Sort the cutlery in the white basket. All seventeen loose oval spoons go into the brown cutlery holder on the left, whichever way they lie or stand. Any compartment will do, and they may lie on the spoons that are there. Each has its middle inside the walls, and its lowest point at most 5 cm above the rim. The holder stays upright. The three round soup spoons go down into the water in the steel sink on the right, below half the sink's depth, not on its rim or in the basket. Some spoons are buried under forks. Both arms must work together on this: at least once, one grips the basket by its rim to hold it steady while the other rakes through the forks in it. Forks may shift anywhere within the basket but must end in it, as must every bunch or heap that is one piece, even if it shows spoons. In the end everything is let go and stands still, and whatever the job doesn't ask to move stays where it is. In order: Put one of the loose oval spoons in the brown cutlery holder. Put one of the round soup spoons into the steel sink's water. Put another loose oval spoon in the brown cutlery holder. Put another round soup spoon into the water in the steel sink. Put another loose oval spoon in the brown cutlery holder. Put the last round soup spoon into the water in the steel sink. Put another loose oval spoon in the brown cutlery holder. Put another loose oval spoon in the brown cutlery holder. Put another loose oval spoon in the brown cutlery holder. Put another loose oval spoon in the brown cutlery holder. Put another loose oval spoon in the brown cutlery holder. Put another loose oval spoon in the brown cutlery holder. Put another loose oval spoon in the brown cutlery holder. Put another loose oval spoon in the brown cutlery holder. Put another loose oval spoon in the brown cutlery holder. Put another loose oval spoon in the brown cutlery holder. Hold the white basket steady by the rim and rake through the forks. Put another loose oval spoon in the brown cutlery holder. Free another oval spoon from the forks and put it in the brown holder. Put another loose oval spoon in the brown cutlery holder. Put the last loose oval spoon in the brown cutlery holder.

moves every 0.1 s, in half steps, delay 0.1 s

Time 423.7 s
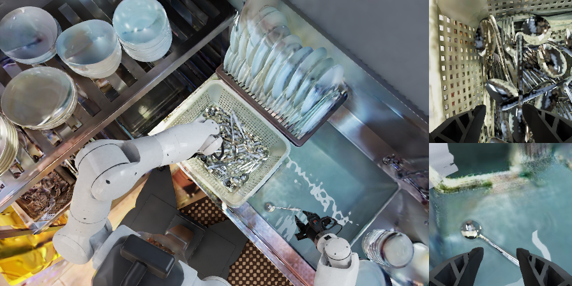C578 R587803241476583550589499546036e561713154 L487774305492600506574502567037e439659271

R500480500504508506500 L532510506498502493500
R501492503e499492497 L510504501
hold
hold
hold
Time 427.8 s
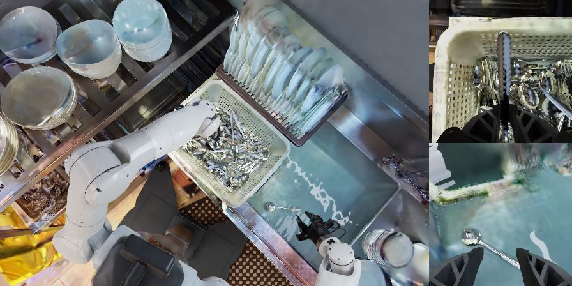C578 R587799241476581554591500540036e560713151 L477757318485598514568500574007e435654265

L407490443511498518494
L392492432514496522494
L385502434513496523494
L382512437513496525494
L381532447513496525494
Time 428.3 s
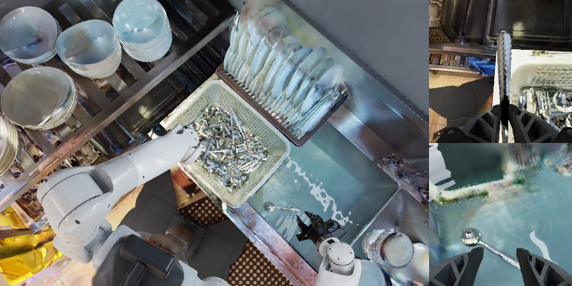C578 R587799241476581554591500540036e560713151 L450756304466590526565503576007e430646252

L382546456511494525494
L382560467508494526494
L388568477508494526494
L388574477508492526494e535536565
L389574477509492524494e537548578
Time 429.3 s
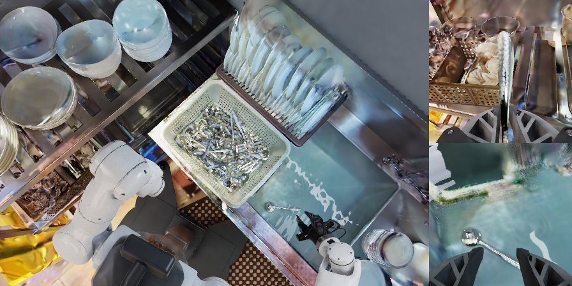C578 R587799241476581554591500540036e560713151 L392787293429559539554510584007e448671272

R498466499487478489500 L372504472521496532494
R497444508486470487500 L370484471523500533494
R495438509482464483500 L374472472525504532494
R475424532485462482500 L380470481525508527494e499642535
R457416551484464484500 L387476491522514522494e463644547
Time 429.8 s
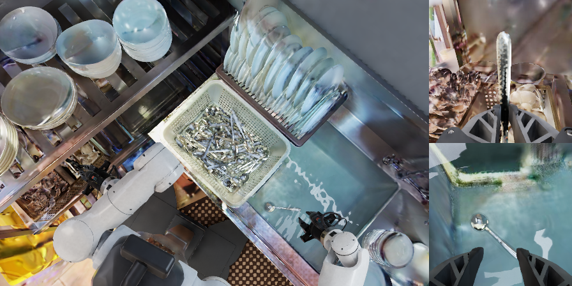C578 R585787242475591533577498563036e562711156 L361783289419528551554503584007e458703279

R438414570490468486500 L401486507514518513494
R429418579493472489500 L418498525508524507494
R423426579495474490500 L433508528504522499494e438584528
R422428581495474490500 L443516525499518496494e439564524
R419442583495474490500 L462530519491506489494
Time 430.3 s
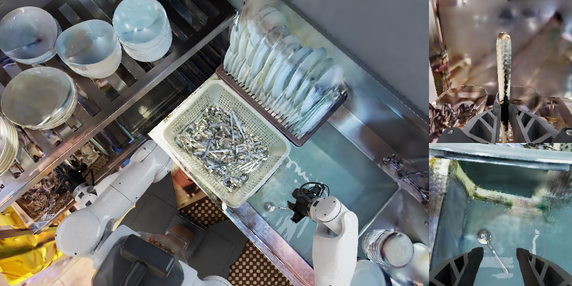C578 R567767261477595520559497581036e567705173 L341783294429520567569499573007e448728287

R417454590497474491500e509478598 L477544511484500484494
R412476591498472493500e503484604 L484552511483496482494
R411496595500472494500 L484560509480494478494
R416516594502472494500 L487564514479494476494
R418526593502472494500 L485564514478494478494e482498511
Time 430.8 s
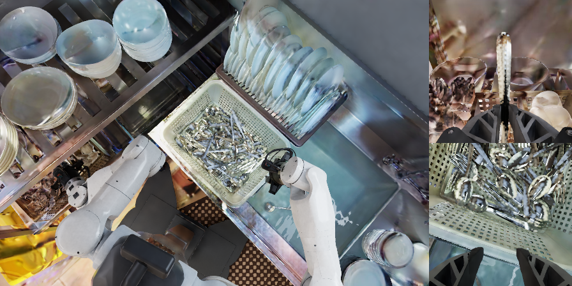C578 R545762285481597514536493593036e567700199 L337798296434546559567501574007e441730291

R419534591502474494500 L485558514480494478494e483502507
R416534592504474495500 L485554512483496482494
R419536591504474495500 L487544508486496485494
R420536593504474495500 L491540508486498487494
R420536593502474494500 L491532508489498490494
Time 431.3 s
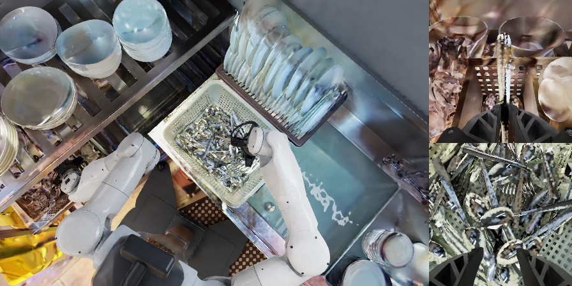C578 R523771309482598513512489599036e555701226 L334811298441566547565503576007e437730293

R420536593503474492500 L492528506491498490494
R426534587504476493500 L492524504492498491494
R435532581504478495500 L492520504494496492494
R451526564501484496500 L493518502494498494494
R464522545499490496500 L494516504495498496494
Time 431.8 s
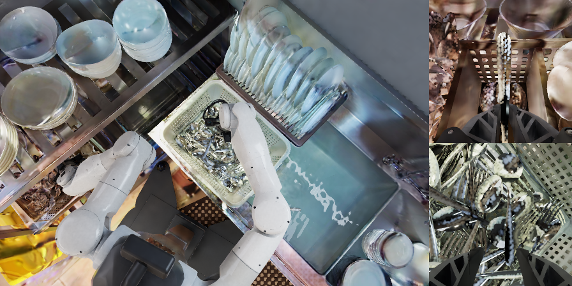C578 R504778331483598512489486598036e537705246 L333817299446573541564504577007e434730294

R489512521 L495510503
R501504504 L497504501
R508502501 L496500499
R504502499 L497500497
R503502497
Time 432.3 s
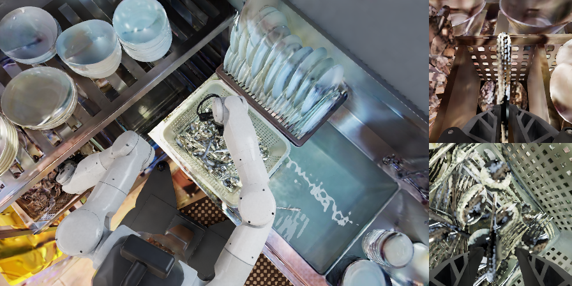C578 R502779334484598512487486598036e529707250 L333819300446574540563504577007e433730294

R503502497
R503502497
R504502499
R504502499
R505502497
R503502497
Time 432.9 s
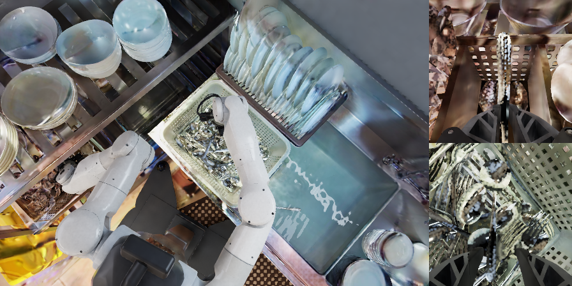C578 R502779334484598512487486598036e529707250 L333819299446574540563504577007e433730294

R501502496
R503502497
R503502497
R504502499
R504502499
R505502497
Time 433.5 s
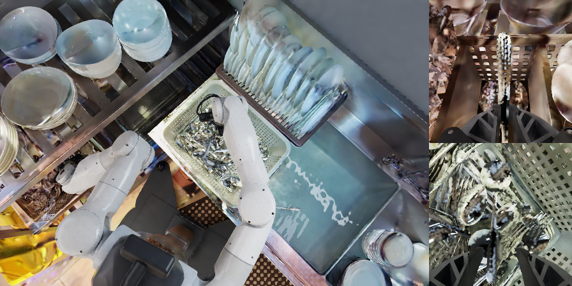C578 R502779334484598512487486598036e529707250 L333819299446574540563504577007e433730294

R503502497
hold
R504502499
R504502499
R503502497
R503502497
hold
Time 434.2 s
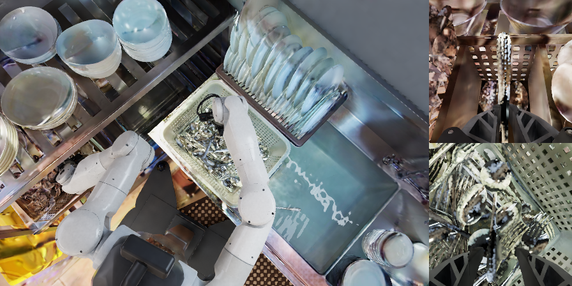C578 R502779334484598512487486598036e529707250 L333819299446574540563504577007e433730294

R504502499
R504500499
R503502497
R503502497
hold
R504500499
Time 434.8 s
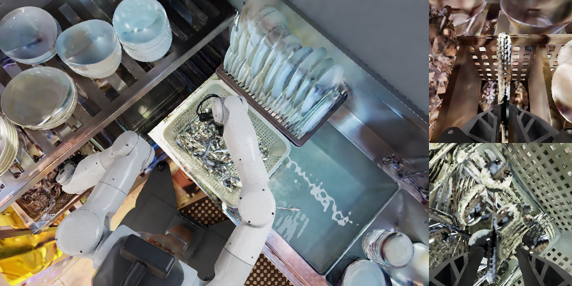C578 R502779334484598512487486598036e529707251 L333819299446574540563504577007e433730294

R504500499
R483518494501502496476 L500500500500500500515
R461536491501504492476 L500500500500500500515
R448546487499502491486 L500500500500500500511
R445544488499502489500
R460550493501502492500
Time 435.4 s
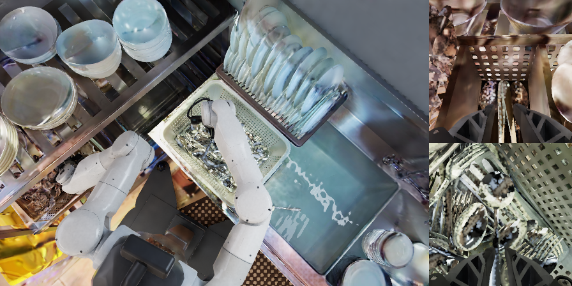C578 R493787333490599513490486598013e526710252 L333819299446574540563504577020e433730294

R470558496499500496500
R488548498
R496532501
R504520501
R504514499
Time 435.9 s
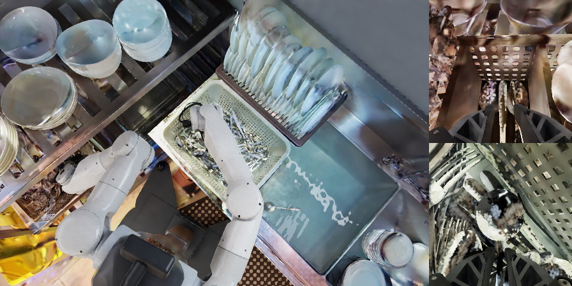C578 R488796333492599513490486598013e522714253 L333819299446574540563504577020e433730294

R503508499501500498487
R503504499501500498487
R503504497498500499495
R501504496498500499495
R503504497498502499495
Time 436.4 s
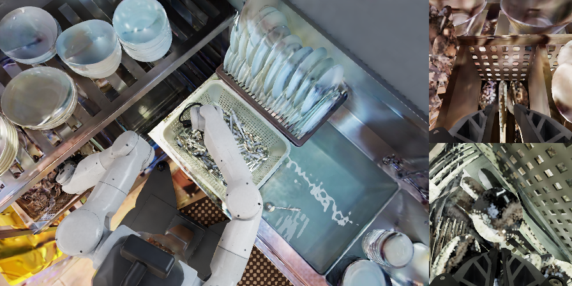C578 R489797333492599514490486598005e522714254 L333819299446574540563504577020e433730294

R503492497
R501480496
R501456498
R502440501
R509420497
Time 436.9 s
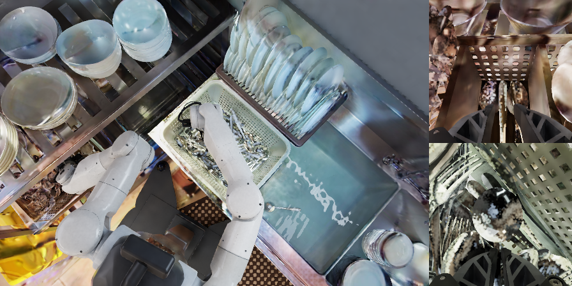C578 R488790332492599513490487599005e524710253 L333819299446574540563504577020e433730294

R516408489
R529404478
R536410468
R536424468
R530434472
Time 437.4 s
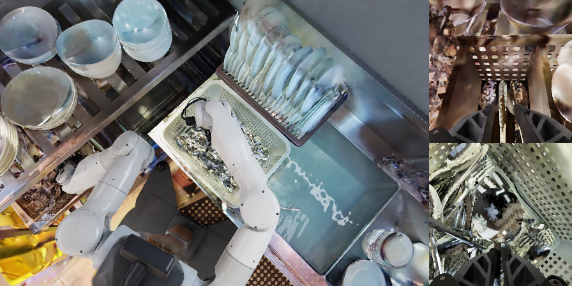C578 R495768326492599513491487599005e532699248 L333819299446574540563504577020e433730294

R525450477
R521458482
R510478489
R503492497
hold
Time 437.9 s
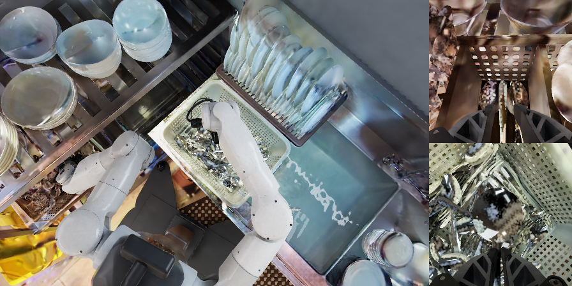C578 R499760323492599513490486599005e539694242 L333819299446574540563504577020e433730294

hold
R528500474
R553500448497502501495
R579498428497504501495
R588500416497504503495
R594500409497506503495
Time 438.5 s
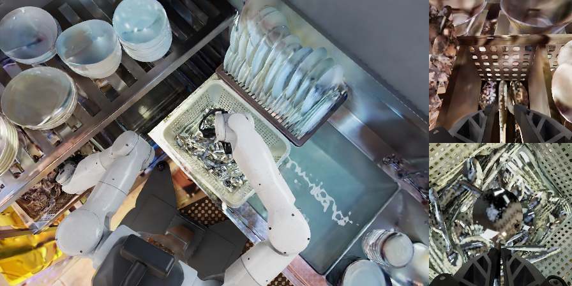C578 R514760310491599512493488599005e550693231 L333819299446574540563504577020e433730294

R592500409497504503495e562490403
R594500409496504501495e553490400
R595498412496506501495
R593500411497506503495
R593500411497506503495
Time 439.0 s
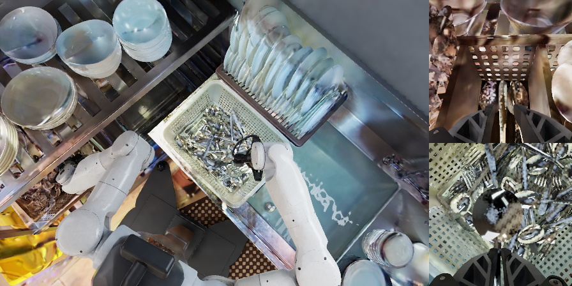C578 R538760287488599509498491600005e564694206 L333819299446574540563504577020e433730294

R594500409497504503495
R593500411497504503495
R596516416497508503495
R598528423495508503495
R598552436494508504495
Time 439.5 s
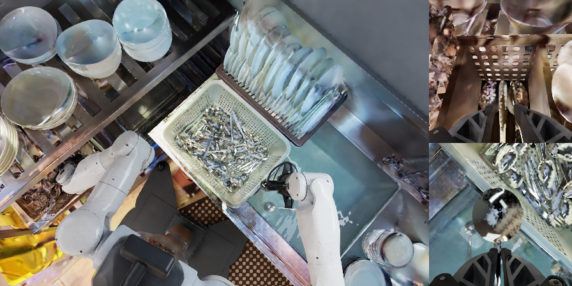C578 R562763265486599506502494600005e569699185 L333819299446574540563504577020e434730294

R595570450494510504495
R587590460492510504495 L518476483504498508500
R582600469492510504495 L537452464509496516500
R568612472494508504495 L563436445511494523500
R556618477495506503495 L572424436512490527500
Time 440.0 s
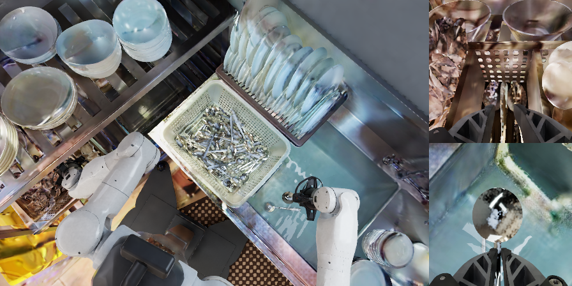C578 R583785257482598505509497600005e569705182 L339810294437565543560505580020e442723290

R536628481493504502495 L593432451506490521505
R522632486496504501495 L605442470501490515505
R508634488 L616456499497492508508e549358453
R504634487 L622468514494494500506e517352461
R499624489 L625470525497498495508
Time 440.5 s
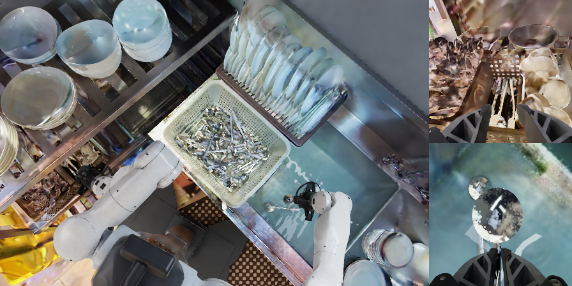C578 R588817256481598504511498599005e569714192 L366796287425556536551513585029e459698278

R502612488 L624470527498504493506
R501590490 L622464526497508491506e475384454
R501574490e485552527 L623458529496510488500e451382464
R503556492e485544520 L621454524495510484500
R501546496 L618446525496514482500
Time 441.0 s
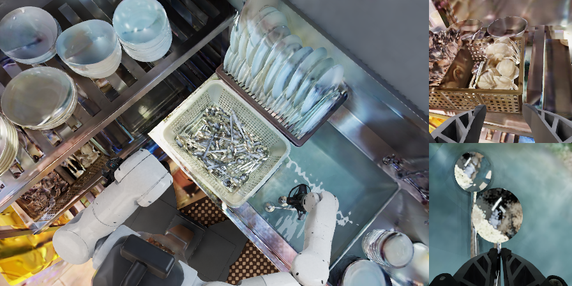C578 R589839254482598503511499599005e566725201 L397787292433564537557513581037e453668265

R501532498 L613440521494516481500e425404454
R501526498 L613436521492516478500e408414465
R500514500500500500525 L614436519492516478500
R500506500500500500525 L613434521492518478500
R502500501500500500519 L615438522492518478500e438460464
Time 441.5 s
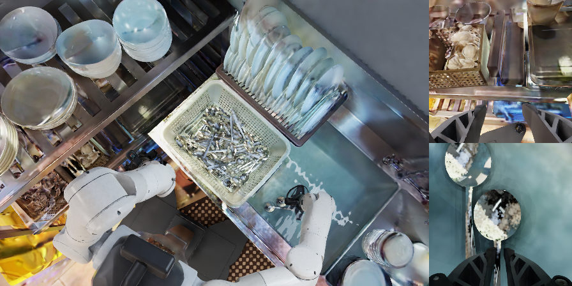C578 R589844254482598503511500599026e564729204 L425771296450578539570509571037e438649253

L617442523494518479500e447474482
R499482496503512505500 L624458521494516479500
R497466491506522508500 L627470524494516481500
R501448484509532511500 L629488524493514483500
R495438484510538514500 L629502524494512485500
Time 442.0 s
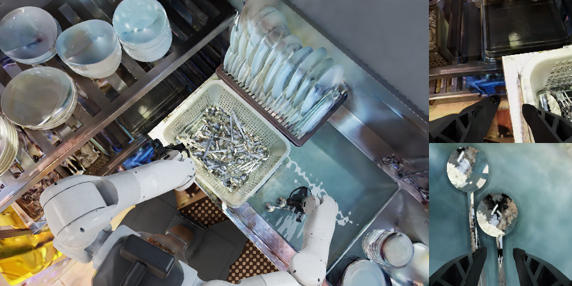C578 R588840253478597507523498597029e566727199 L453762301468586539580502561037e432646250

R498434482510540514500 L628516522496512488500
R495436484512538515500 L625526523496510488500e546544551
R497436484512538515506 L625530523496510488500e546552558
R498436482512538515506 L625530523496508488500
R497434484512540515505e491480419 L626530521496508488500
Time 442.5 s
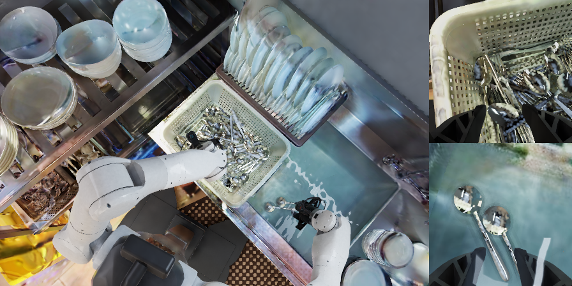C578 R588822248471592528560494580034e568718178 L488768307483591537585495552037e445658262

R495434484512540515500 L628530522496510488500
R494436481512538515500 L625530523497510491500e549580542
R496438480510538514500 L625530525497508491500e547590543
R499440485510536514500 L618530519494506487500
R498444489511534512500 L612524519496508488500
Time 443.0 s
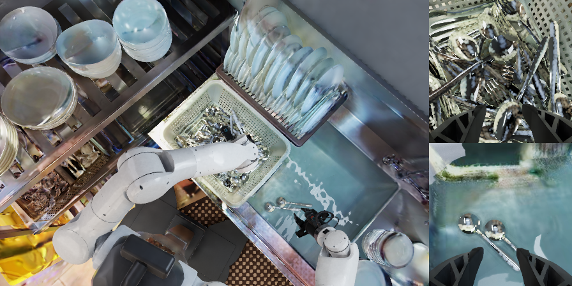C578 R587806243473584547585498553036e564712160 L519777312494594533588490546037e457677270

R498458489508526509500 L585516518499506491500
R497468491506518506500 L565512514500504494500e523570508
R499482497503508503500 L533504509e509542510
R501494498 L513502498
L504496501
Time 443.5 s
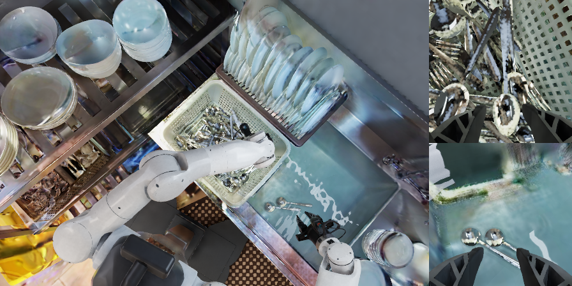C578 R587799241476581554592500540036e561709152 L532780314499595532590487542037e464691271

L502498501
hold
hold
L492506523500500500486
L483512545498500499486
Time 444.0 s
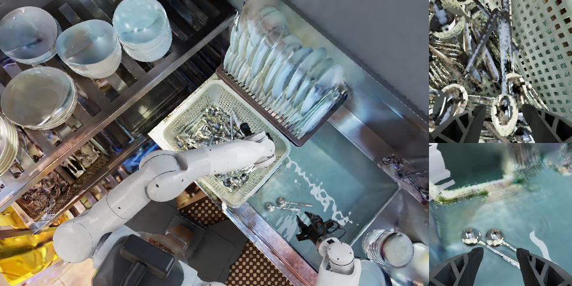C578 R587799241476581554592500540036e561709152 L532780315499595532590487542032e463692272

L475512561500498500492
L478512560
L479514556501500498500e482528530
L476512557e481530532
L485526545
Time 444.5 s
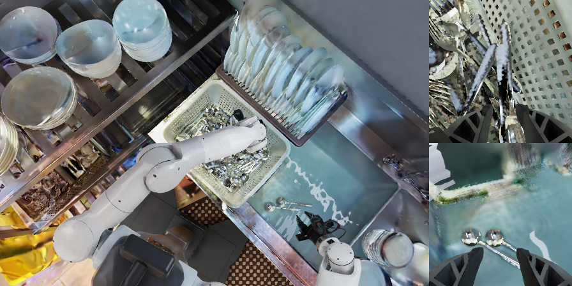C578 R587799241476581554592500540036e561709152 L525784331499595532589486542024e461698277

L492540537
L494536523
L501524511
L504512506
L501510503
